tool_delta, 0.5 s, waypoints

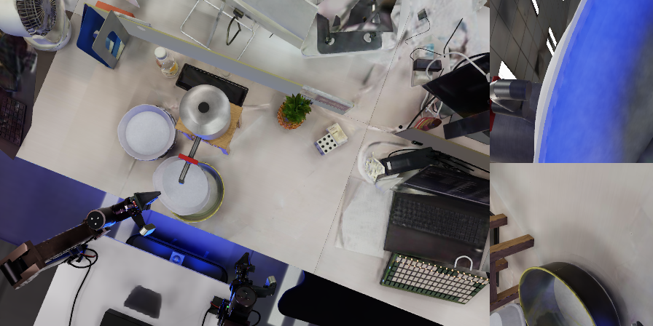R 2 1290 -224, 11 71 69, -12 70 -70, 60. L -270 1280 -14, 90 -17 40, 15 99 8, 3. Camera 1514, 0 100 7, 100 0 0

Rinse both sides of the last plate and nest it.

R500500500500500500501 L499501500500499500497
